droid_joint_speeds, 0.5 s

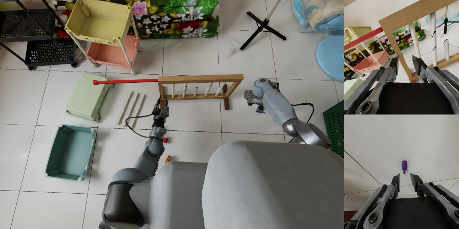R joints -23 58 -29 48 -47 -30 -71, 474 -444 57, -7 -41 -91, 99 -17 0, 29. L joints 86 -75 -15 -89 13 -14 -18, 456 185 208, 99 -7 -14, -12 -92 -37, 34. Camera 75 114 1201, 28 1 -96, 6 -100 0

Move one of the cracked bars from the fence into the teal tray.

[-0.03, 0.01, 0.08, 0.00, -0.07, 0.02, -0.02, 0.70, -0.15, -0.08, 0.21, 0.18, -0.22, -0.08, -0.07, 0.67]
